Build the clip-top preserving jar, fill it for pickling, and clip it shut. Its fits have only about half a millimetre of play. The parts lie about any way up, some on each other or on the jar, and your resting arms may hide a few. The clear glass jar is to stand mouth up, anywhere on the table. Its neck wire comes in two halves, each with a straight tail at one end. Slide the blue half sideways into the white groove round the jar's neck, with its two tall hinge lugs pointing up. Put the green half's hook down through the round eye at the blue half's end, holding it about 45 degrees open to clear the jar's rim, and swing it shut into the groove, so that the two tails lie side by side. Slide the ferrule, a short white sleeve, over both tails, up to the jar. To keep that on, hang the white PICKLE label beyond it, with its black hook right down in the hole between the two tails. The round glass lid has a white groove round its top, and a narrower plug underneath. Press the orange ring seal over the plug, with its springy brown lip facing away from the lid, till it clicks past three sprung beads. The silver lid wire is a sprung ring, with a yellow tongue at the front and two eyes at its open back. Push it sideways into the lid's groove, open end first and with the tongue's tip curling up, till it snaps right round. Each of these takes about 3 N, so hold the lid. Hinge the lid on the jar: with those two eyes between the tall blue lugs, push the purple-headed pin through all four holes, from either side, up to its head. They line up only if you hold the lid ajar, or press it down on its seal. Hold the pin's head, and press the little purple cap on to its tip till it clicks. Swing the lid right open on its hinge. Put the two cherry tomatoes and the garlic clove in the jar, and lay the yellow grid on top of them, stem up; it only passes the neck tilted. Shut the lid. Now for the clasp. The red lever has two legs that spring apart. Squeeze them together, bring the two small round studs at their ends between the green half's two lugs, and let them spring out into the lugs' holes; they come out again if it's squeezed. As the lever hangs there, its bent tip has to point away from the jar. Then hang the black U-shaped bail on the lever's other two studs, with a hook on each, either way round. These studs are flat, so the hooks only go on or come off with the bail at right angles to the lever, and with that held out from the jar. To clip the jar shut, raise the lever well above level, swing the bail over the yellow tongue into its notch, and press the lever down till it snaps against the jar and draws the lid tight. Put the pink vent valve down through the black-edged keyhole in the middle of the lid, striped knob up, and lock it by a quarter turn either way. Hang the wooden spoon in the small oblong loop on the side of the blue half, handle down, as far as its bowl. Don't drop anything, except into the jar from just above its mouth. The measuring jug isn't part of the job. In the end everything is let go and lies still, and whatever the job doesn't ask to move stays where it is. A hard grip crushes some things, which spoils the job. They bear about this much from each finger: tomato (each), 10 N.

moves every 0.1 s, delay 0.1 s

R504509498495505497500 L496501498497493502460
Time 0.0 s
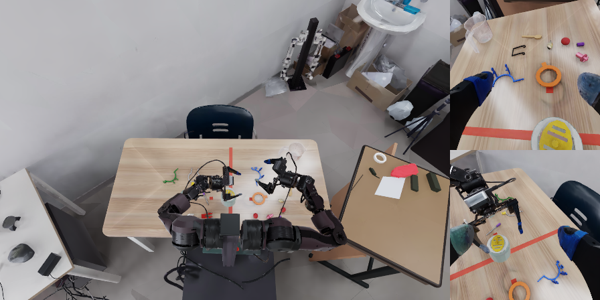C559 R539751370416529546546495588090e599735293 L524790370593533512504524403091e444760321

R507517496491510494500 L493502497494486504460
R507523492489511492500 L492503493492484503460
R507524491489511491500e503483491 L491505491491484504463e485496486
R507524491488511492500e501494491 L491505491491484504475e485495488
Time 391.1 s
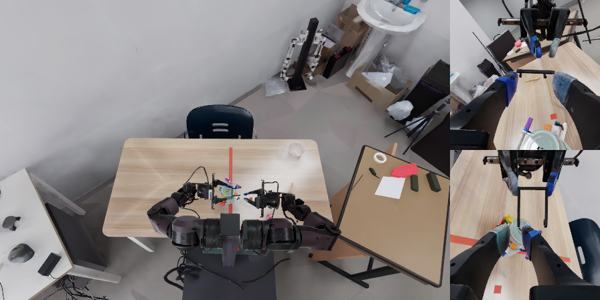C559 R523780350408532523502447585012e598740297 L513777355600495495498553415038e435755318

R502498500
hold
hold
hold
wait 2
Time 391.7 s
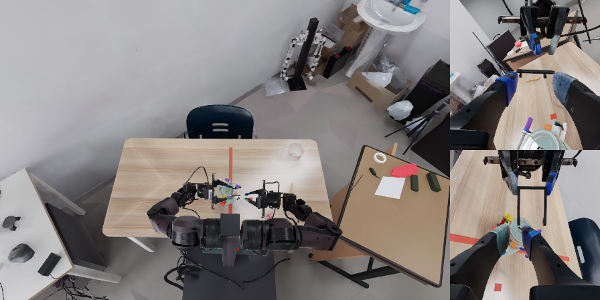C559 R524780350408532523502447585012e598739296 L513777355600495495498553415038e434755316

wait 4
R506502502496507499500 L490498490497495498490
R511504504491513498500 L480497479494490497490
R508505501493509497500 L482501481494493499490
R508505501493509497500 L480503480494492499490
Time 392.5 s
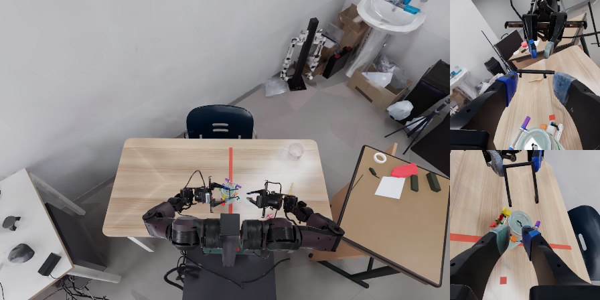C559 R527780351412536531512453587012e599736295 L508777349600492503507548413038e429752310

R510505503491513497500 L477497478494488497490
R508504501493509498500 L482501480493492499490
R508504500493509498500 L482506481492492500490
R511505503491514497500 L480503482493489497490
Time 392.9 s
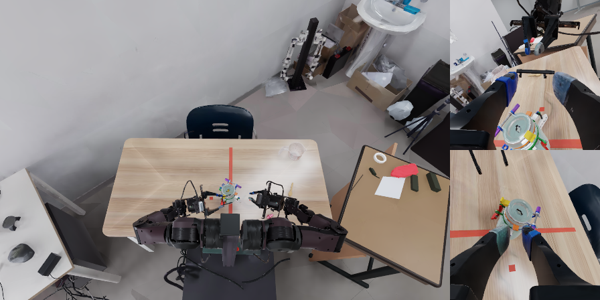C559 R530782353418541540525462589012e601732294 L501775344598488518521544413038e424748302

R514506503489516496500 L483515484490486496490
R513506502488515497500 L489524492489484496490
R513506502489515497500 L496530499489484495490
R513505503489516497500 L498533502489483494490
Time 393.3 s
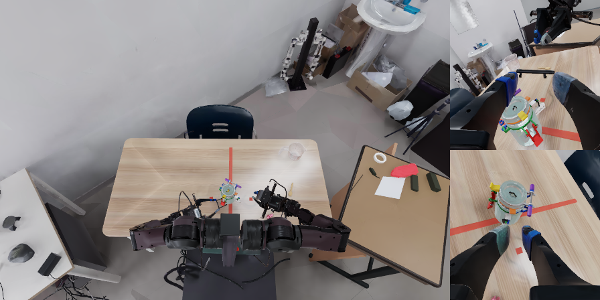C559 R536784355431552551545475586012e601727294 L496782342591487540542533415038e424748296

R512505503489516497500 L500533503489483493490
R512505503489515497500 L500534503489483493490
R512505503489515497500 L500534503490483493490
R513505504489516497500 L501533504490483493490
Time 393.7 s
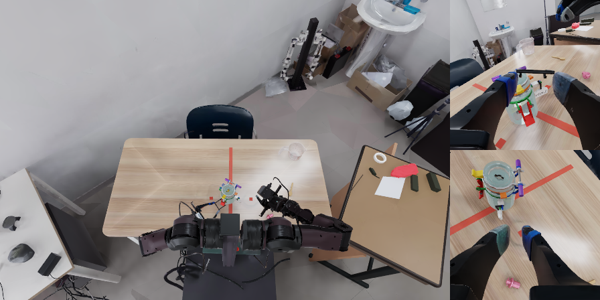C559 R541787356446564555563486576012e602725294 L494795344578487562563518425038e431757292

R512504504490516497500 L501533505490482493490
R512502506490515497500 L500532505491482494490
R510501506491515498500 L500531504491483494490
R508500507493514498500 L501528504492485494490
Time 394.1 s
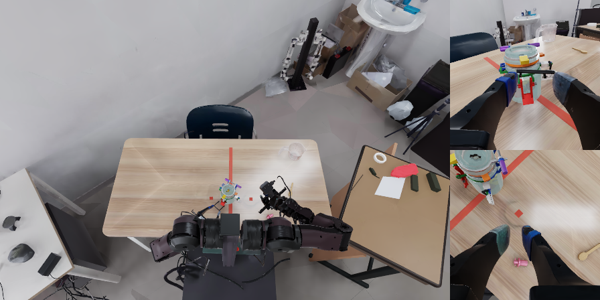C559 R548789357464575555579494561012e602726294 L493808346560491580580505441038e441765289

R504500504495509499500 L502520503494489495490
R506501505494511500500 L505509505497495497490
R510503506491515499500 L506502509
R509502507491515498500 L504500507
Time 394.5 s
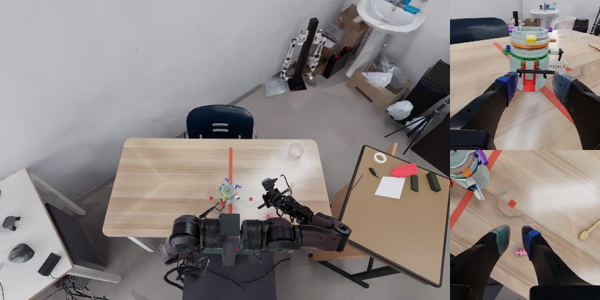C559 R551791357475583550588498547012e601730295 L494813348552493585586499448038e447769288

R507500508493512499500 L501499505
R506500507495510500500
R504500506498506500500
R503501505497506499500
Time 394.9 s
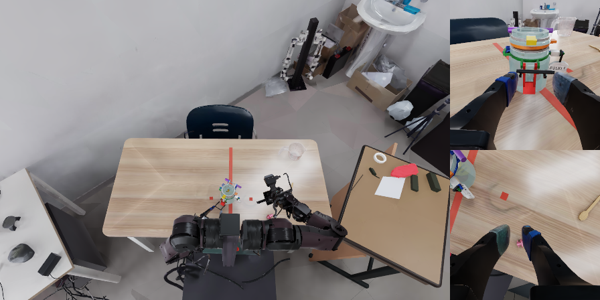C559 R554791358483587546594499535012e600735296 L495813348551493585586499448038e448769288

R505502504496508499500
R506501505496509499500
R506502504495508499500
R503501504498504499500
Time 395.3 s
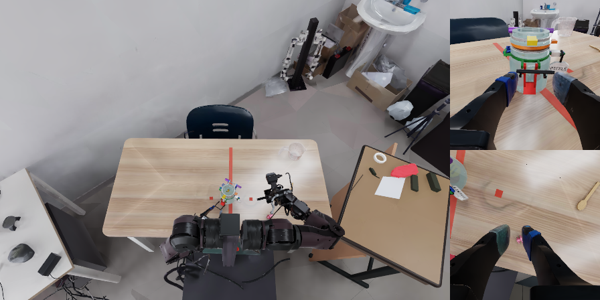C559 R557792359490591541597500524012e599738298 L495813349551493586586499449038e448769288

R500500504
R500500502
R499500502
hold
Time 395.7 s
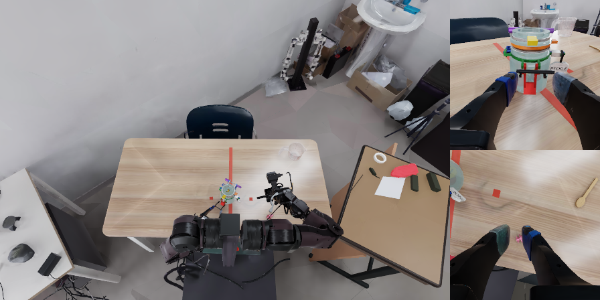C559 R557792359491591541597500523012e598739298 L495813349551493586586499449038e448769288

hold
hold
hold
hold
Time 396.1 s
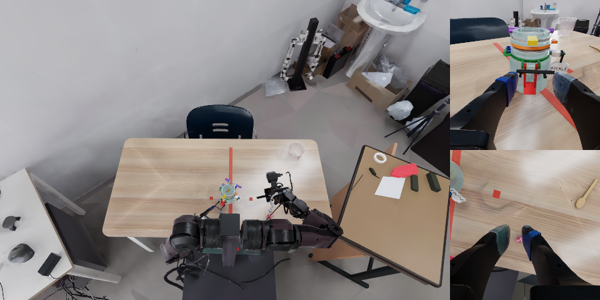C559 R556792360491591541597499523012e598739299 L495813349551493586586499449038e448769289

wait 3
L501501503501499499490
L502501506
L503499506502500499490
L503498505
L503499505
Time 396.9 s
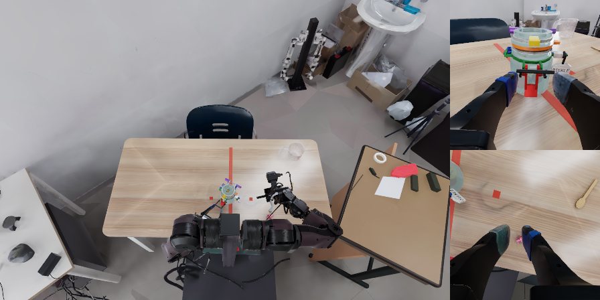C559 R557792360491591541597499523012e598739299 L495813351551492586586499449038e449770290

L505499505
L505500505
L504500503
L502500501
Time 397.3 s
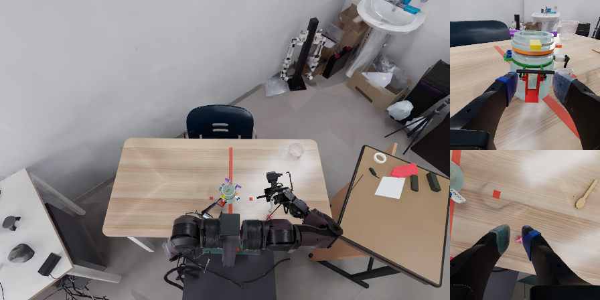C559 R557792360491591541597499523012e598739299 L496813353550491586586499449038e450771291

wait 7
L501500501
L502500503
L503501503
L503501503
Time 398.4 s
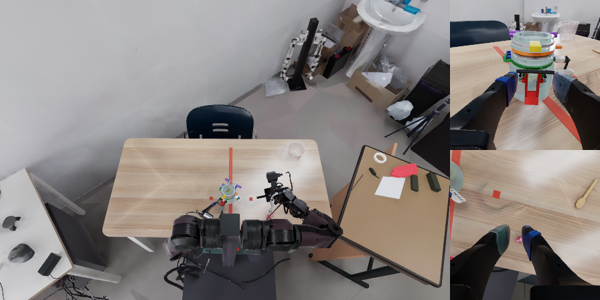C559 R557792360491591541597499523012e598739299 L497813354550491586586499449038e451771291

L502503502499500501490
L501504502498500502490
L500505501497500502490
L500504501497500502490
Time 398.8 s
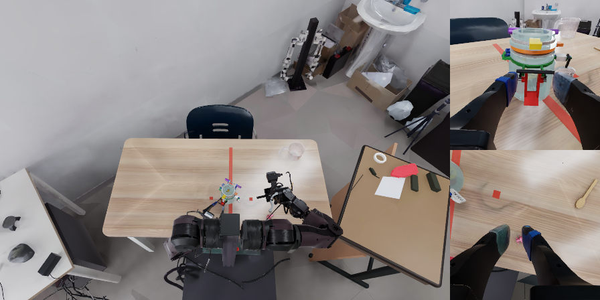C559 R557792360491591541597499523012e598739299 L498815355550494586586498449038e451771292

L500503500496500502490
L500504500495501503490
L501505499495501503490
L501505499494501503490
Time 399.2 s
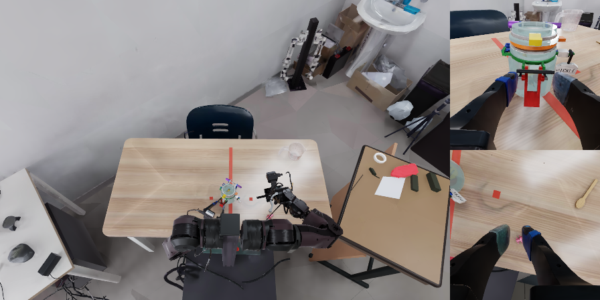C559 R557792360491591541597499523012e598739299 L498816356551501586586499449038e449770292

L500502498495500503490
L499499496496500503490
L498498495495500502490
L497498495495501502490
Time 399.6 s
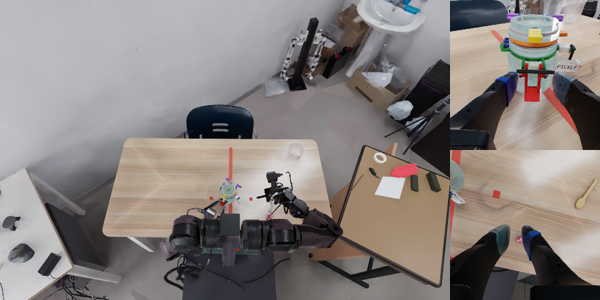C559 R557792360491591541597499523012e598739299 L498816356550508586586499449038e447769291

L498498495495501503490
L498498495495500503490
L498499496497500502490
L498500496
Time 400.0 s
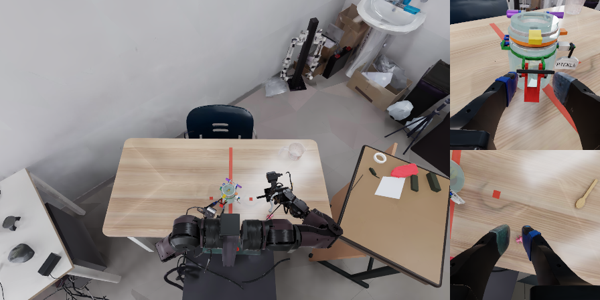C559 R557792360491591541597499523012e598739299 L498815355550515585586499449038e443767290

L499500497
L500500498
L499500498
L499501498
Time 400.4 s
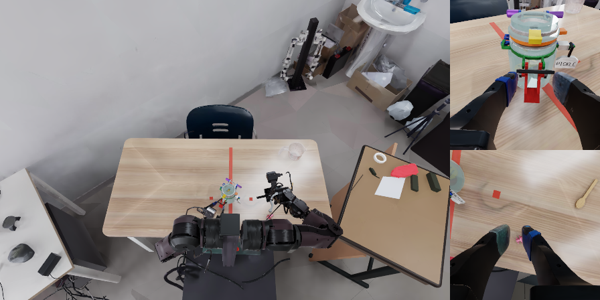C559 R557792360491591541597499523012e598739299 L498815355550515585586499449038e443767289

L500501498
hold
hold
hold
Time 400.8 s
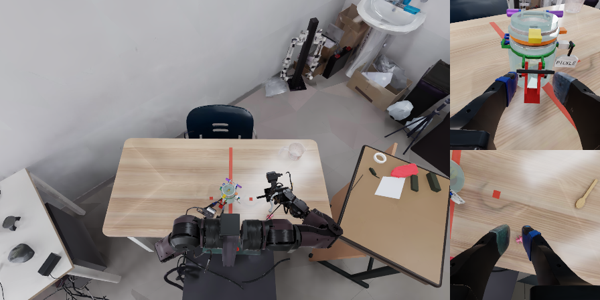C559 R557792360491591541597499523012e598739299 L498815354550515585586499449038e443767289

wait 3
L500499499
L499498499
L499498498
L499498499
L499497499
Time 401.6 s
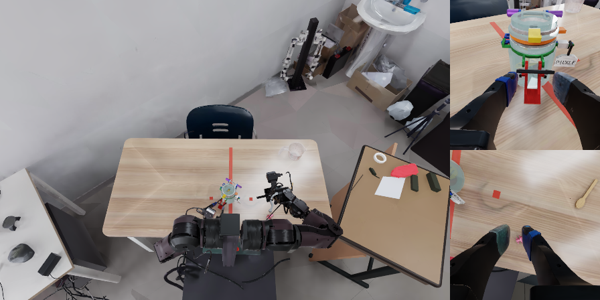C559 R557792360491591541597499523012e598739299 L497815354550515585586499449038e442766289

L499497499
L499498500
hold
hold
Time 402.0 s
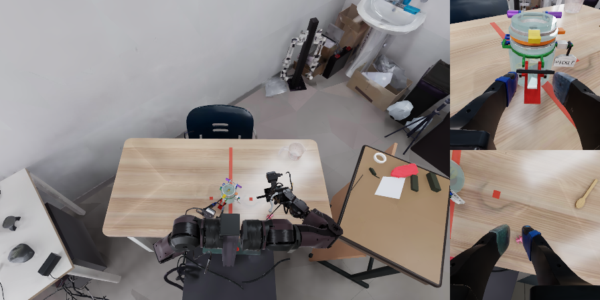C559 R557792360491591541597499523012e598739299 L497814353550515585586500449038e442766289

hold
hold
hold
hold
hold
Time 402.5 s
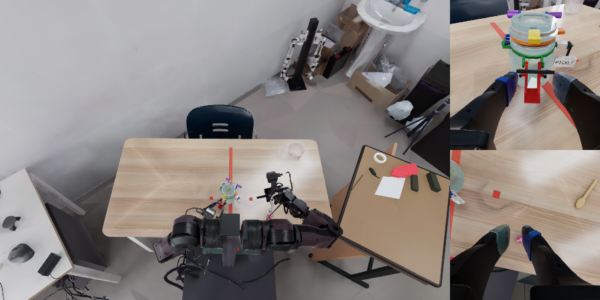C559 R557792360491591541597499523012e598739299 L497814353550515585586500449038e441766289

hold
hold
L502498502494501503490
L503497504487501507490
L502495504485502509490
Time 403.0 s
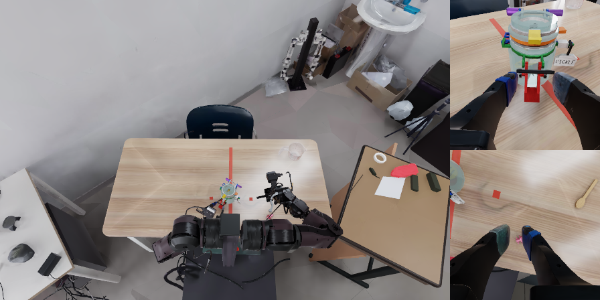C559 R557792360491591541597499523012e598739299 L498814354549525583586499449038e439764289

L502495504484502510490
L501495503486502509490
L501495502488501508490
L501494502488501507490
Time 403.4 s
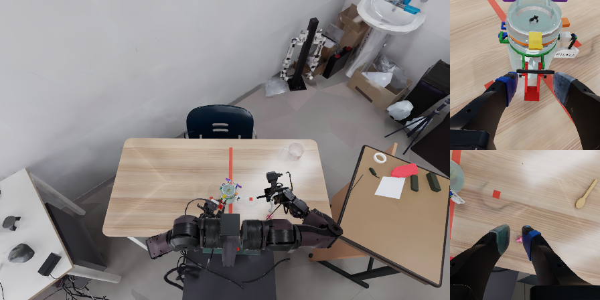C559 R557792360491591541597499523012e598739299 L498813355546548575586499448038e434761292

L501494502488501507490
L500493501492501505490
L500491501495500503490
L501491502494500504490
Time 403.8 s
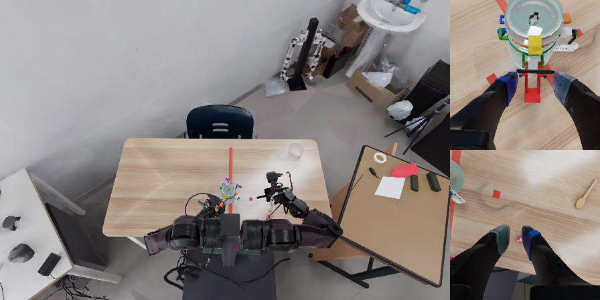C559 R557792360491591541597499523012e598739299 L498811355542561567585499448038e433759296

L502490503493500504490
L504490506491500505490
L505491507490500506490e509507514
L505493509487500508490e514510520
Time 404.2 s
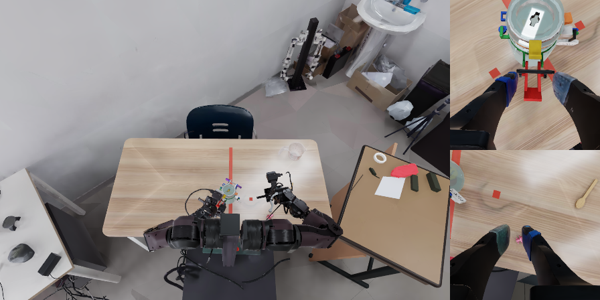C559 R557792360491591541597499523012e598739299 L498808356536574557585499448038e434760301

L507494510486500509490
L507495511486500509490
L508496512486500508490
L507499510489500506490
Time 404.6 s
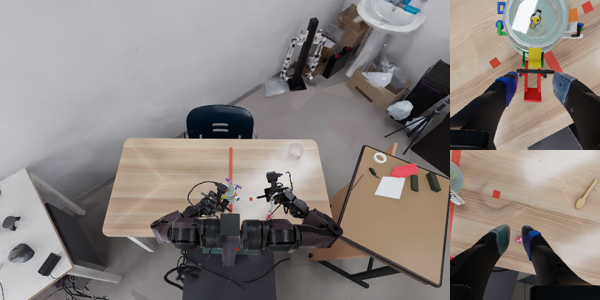C559 R557792360491591541597499523012e598739299 L499808357524589538585499448038e439762309

L506501508492500505490
L504504506496500503490e512505507
L503505505e509505500
L503503504
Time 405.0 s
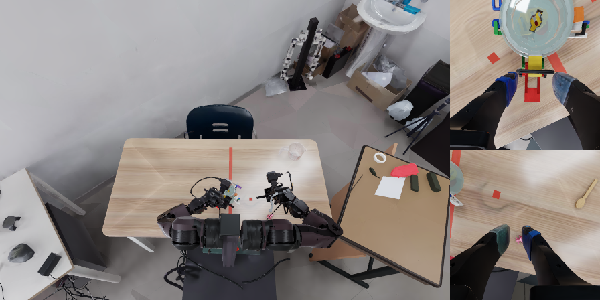C559 R557792360491591541597499523012e598739299 L500810358519593530585499447038e443763315

L502501503
L502500502
L502500502
L502500502
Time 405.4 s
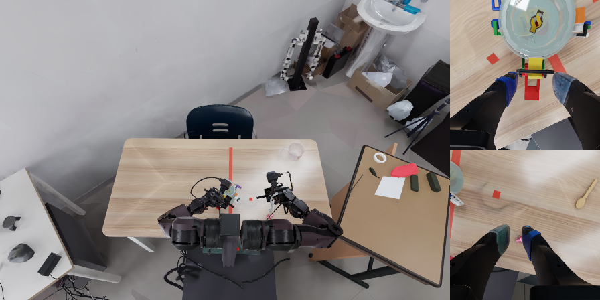C559 R557792360491591541597499523012e598739299 L500810358519593530585499447038e444764314

L502500502
L502499502
L502499502
L501499502
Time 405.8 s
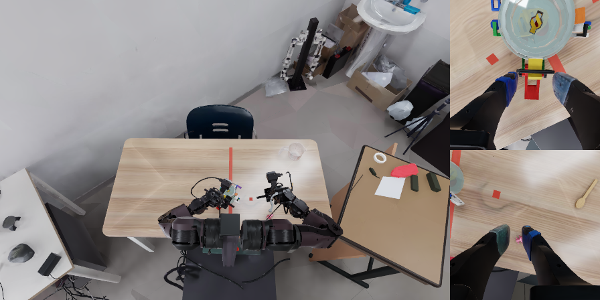C559 R557792360491591541597499523012e598739299 L500810358520593530585499447038e444764314

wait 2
L500499501500500500514
L500500500500500500513
L500500500500500500510
L498501499
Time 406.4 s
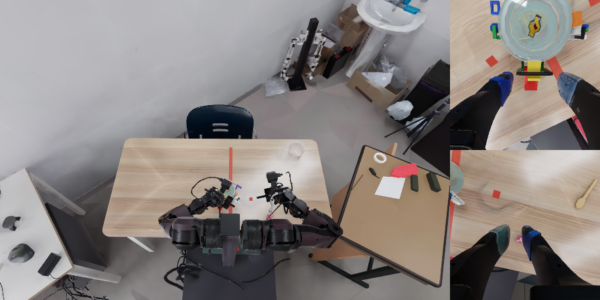C559 R557792360491591541597499523012e598739299 L501810359520593531585499447049e444764314

L498501499
hold
hold
hold
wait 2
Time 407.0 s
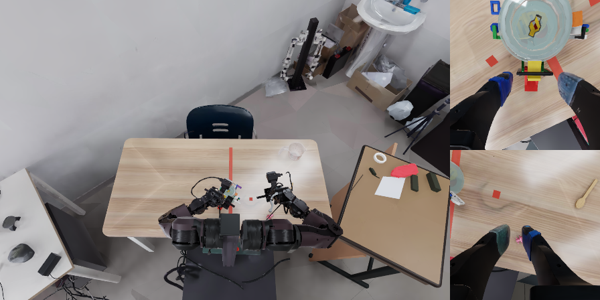C559 R557792360491591541597499523012e598739299 L501810359520593531585499447049e444764314

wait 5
L499494498
R501500500 L498489496
L497481493
L494476492
L494489493507500496460
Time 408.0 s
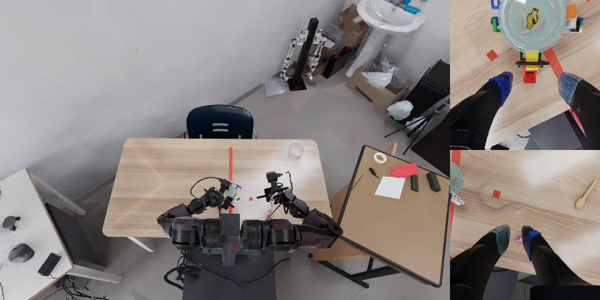C559 R557792360491591541597499523012e598739299 L500805356520593529585499447049e442763312

L494504494514499492460
L492519487514499492464
L492525483513500492484
L493525484512500493500
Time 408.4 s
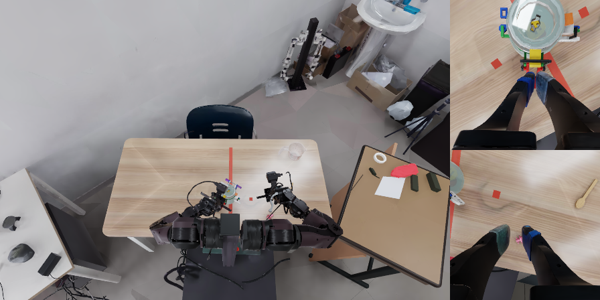C559 R557792360491591541597499523012e598739298 L499806356532580551585499447000e436762303

Re498505498 L492525485509499495500e495498467
Re498506497 L494520487507500496500e499499474
L496512491503499498500
R498501499 L498509493503500498500
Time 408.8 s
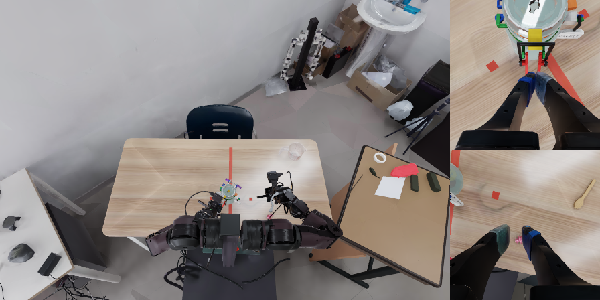C559 R557792360491590542597499522012e598740298 L497814352536572559585500448000e434761293

L499507497505500497500
L497509495504500497500
L498508495504500497500
L498508495505499498500
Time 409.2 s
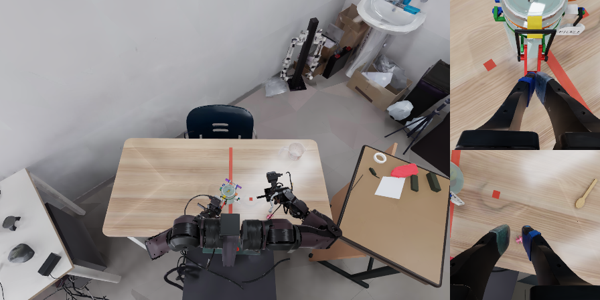C559 R557792360491591541597499522012e598740298 L496816351540566564585500447000e434761290

L498508495505499498500
L499506496503500498500
L500503497
L501500498
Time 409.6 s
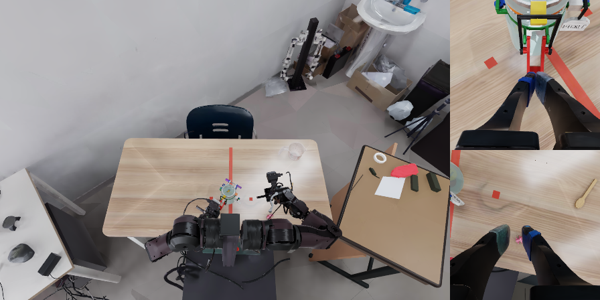C559 R557792360491591541597499522012e598740298 L495818351540563567585502448000e435761289

L502499499
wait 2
L501504499501500498500
L501508500503500498500
L500512500503499498500
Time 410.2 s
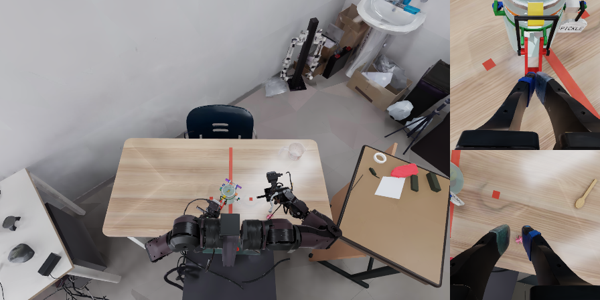C559 R557792360491591541597499522012e598740298 L495819351541560569585501448000e436761288

L501511501503500498500
L502511502503500498500
L502511503504500498500
L504510505504500498500
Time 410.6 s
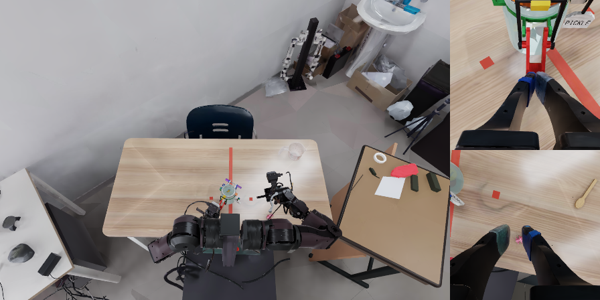C559 R557792360491591541597499522012e598740298 L496824351543555571585501448000e438763288

L504510506503500498500
L505507508504500497500
L505507508504500498500
L505506508504500498500
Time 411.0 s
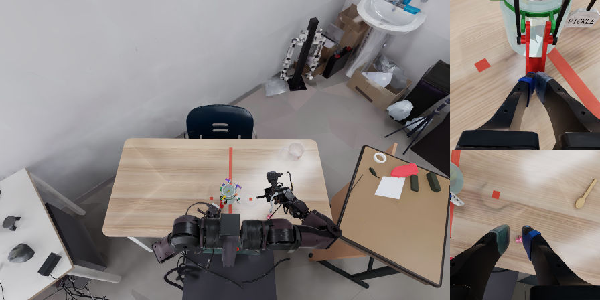C559 R557792360491591541597499522012e598740298 L497827353544550574586501448000e442766289

L506505508504500498500
L505503507503500499500
L505502507503501499500
L505501507503501498500
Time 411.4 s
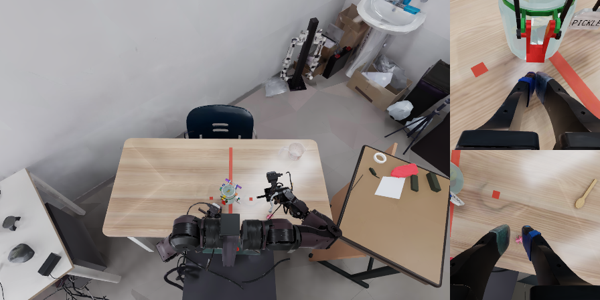C559 R557792360491591541597499522012e598740298 L498829355546546576586501448000e445768290

L504502507503500498500
L504501507
L504500506
L502498505
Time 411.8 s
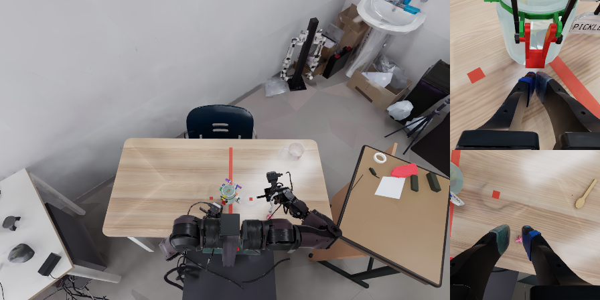C559 R557792360491591541597499522012e598741298 L500830357546544577586500449000e447769291

L501499502
hold
hold
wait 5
R503507498495506503512 L492494491
